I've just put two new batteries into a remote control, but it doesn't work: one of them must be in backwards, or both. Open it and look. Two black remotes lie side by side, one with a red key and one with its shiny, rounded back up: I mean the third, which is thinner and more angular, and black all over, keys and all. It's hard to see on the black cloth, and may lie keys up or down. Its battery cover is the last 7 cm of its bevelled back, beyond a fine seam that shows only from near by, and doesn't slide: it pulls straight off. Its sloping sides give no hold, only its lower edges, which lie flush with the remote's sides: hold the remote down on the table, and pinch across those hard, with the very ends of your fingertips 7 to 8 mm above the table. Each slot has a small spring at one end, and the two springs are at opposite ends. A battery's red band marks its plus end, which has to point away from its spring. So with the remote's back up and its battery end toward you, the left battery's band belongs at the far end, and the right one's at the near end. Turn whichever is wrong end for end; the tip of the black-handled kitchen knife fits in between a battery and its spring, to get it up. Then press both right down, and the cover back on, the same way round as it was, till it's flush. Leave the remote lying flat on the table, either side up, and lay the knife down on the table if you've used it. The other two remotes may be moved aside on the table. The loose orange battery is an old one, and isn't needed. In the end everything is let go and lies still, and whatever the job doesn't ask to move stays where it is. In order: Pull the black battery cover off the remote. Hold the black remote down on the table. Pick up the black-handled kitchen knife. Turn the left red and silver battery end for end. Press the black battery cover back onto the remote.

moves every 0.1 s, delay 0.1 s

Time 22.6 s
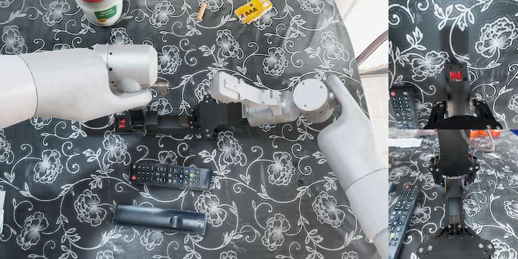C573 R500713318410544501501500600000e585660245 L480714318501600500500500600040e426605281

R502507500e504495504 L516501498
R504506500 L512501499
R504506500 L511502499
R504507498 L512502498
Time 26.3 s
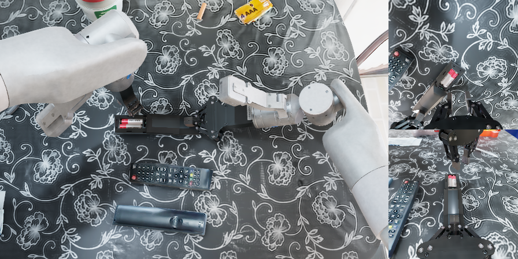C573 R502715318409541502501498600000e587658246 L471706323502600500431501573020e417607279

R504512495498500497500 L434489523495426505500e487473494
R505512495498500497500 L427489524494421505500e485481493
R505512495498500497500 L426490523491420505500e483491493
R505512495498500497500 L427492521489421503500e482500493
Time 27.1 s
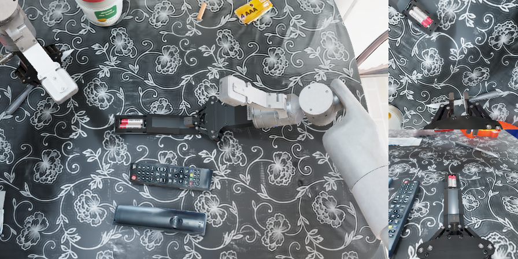C573 R502715318409541502501498600000e587658246 L432703335514598489438500421017e405605273

R504512495498500497500 L472506512496452492500
R504512495498500497500 L475507510497452491500
R505512495498500497500 L482510507499452489500
R505512495498500497500 L488511505501452488500
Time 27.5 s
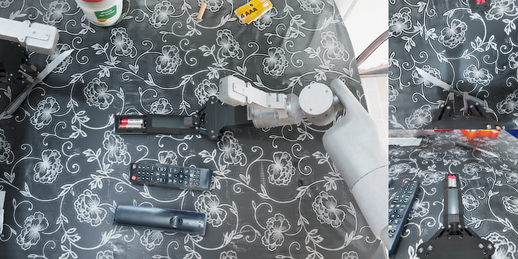C573 R502715318409541502501498600000e587658246 L423705339530595500497501400017e397610268

R505512495498500497500 L494513501502456488500
R504512495498500497500 L498513499503458489500
R504512495498500497500 L501512497504464491500e472519465
R505512495498500497500 L501510497504471493500e478520469
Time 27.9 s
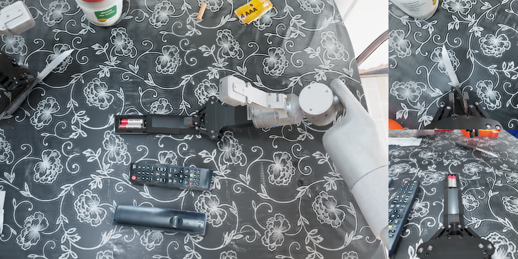C573 R502715318409541502501498600000e587658246 L420711341535589530563501422017e384614254

R505512495498500497500 L502507498504479494500
R504512495498500497500 L502506498503484496500
R504512495498500497500 L501503499501492498500
R505512495498500497500
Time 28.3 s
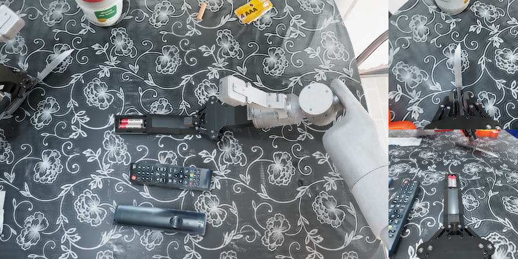C573 R502715318409541502501498600000e587658246 L421713341532585542580500440017e379619247

R505512495498500497500 L500498501
R504512495498500497500 L500498502
R504512495498500497500 L500498502
R505512495498500497500
R505512495498500497500
R504512495498500497500
R504512495498500497500 L501506502501501500500
R505512495498500497500 L502510504
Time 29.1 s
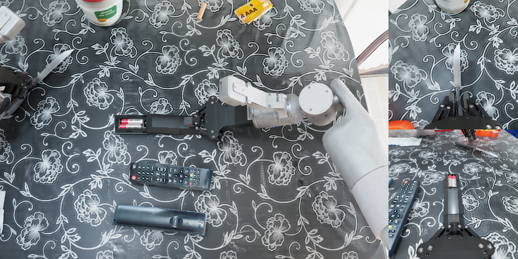C573 R502715318409541502501498600000e587658246 L420713341532585542580500439017e379619247

R505512495498500497500 L503511502500502500500
R504512495498500497500 L502510500
R504512495498500497500 L500509500
R505512495498500497500 L501509499
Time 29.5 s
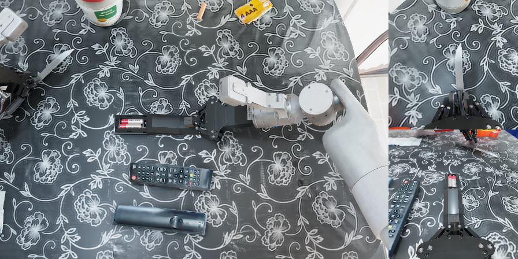C573 R502715318409541502501498600000e587658246 L421716342532585542579501438017e380621248

R505512495498500497500 L501508499
R505512495498500497500 L501507499
R504512495498500497500 L501506499
R504512495498500497500 L502505499
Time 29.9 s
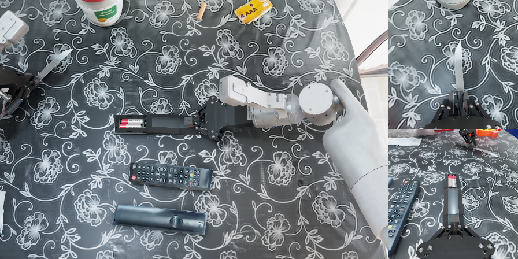C573 R502715318409541502501498600000e587658246 L421719342532585542579501438017e381622249

R505512495498500497500 L501505499
R505512495498500497500 L501504499500500500483
R504512495498500497500 L501503499500500500483
R504512495498500497500 L501502499500500500489
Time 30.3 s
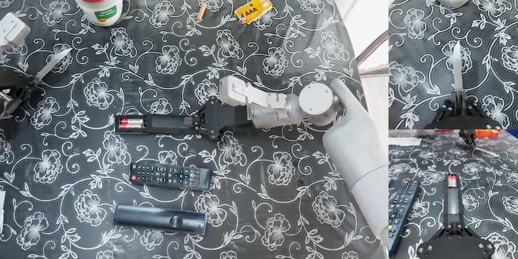C573 R502715318409541502501498600000e587658246 L421720342532585542579500438012e381622249

R505512495498500497500 L501502499500500500489
R505512495498500497500 L501502499499500500489
R504512495498500497500 L501502499
R504512495498500497500 L501502499
R505512495498500497500 L501502498
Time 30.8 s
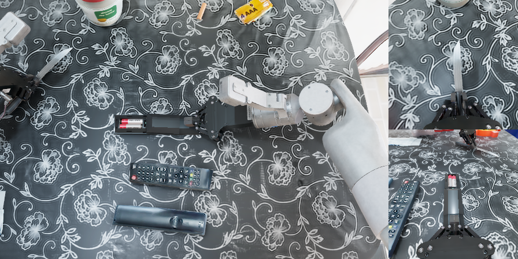C573 R502715318409541502501498600000e587658246 L421720343533585542579500438011e381622249

R505512495498500497500 L501501498
R504512495498500497500 L501501498
R504512495498500497500 L501501499
R505512495498500497500 L501501499
R505512495498500497500
R504512495498500497500
R504512495498500497500
R505512495498500497500 L500491499
R505512495498500497500 L500480499
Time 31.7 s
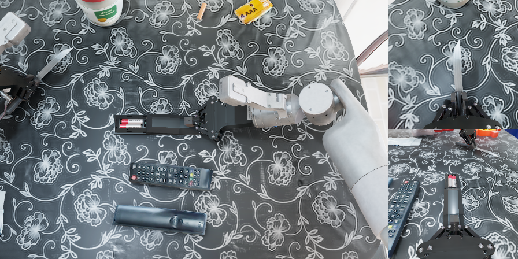C573 R502715318409541502501498600000e587658246 L421720342532585541579500438011e381621249

R504512495498500497500 L502462500498508502490
R504512495498500497500 L504450500496515505490
R505512495498500497500 L510449501494528510490
R505512495498500497500 L514456498492539515490
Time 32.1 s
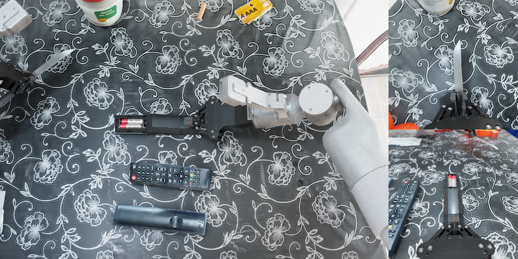C573 R502715318409541502501498600000e587658246 L423707339533590528567499425011e382615251

R504512495498500497500 L517462499494543519490e531475536
R504512495498500497500 L516467500496543520490e533477532
R505512495498500497500 L517473498499543519490
R505512495498500497500 L515475498502544519490
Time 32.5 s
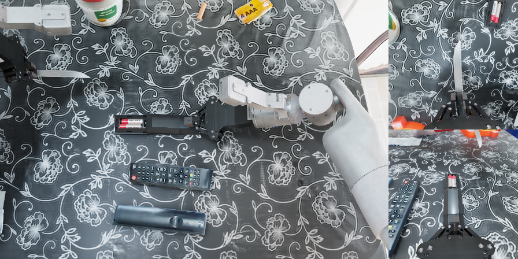C573 R502715318409541502501498600000e587658246 L429693337513599500502500400011e393604265

R504512495498500497500 L514479496505544518490
R504512495498500497500 L515481496507545516490
R505512495498500497500 L515484495509545514490
R505512495498500497500 L514485495511546513490e500472494
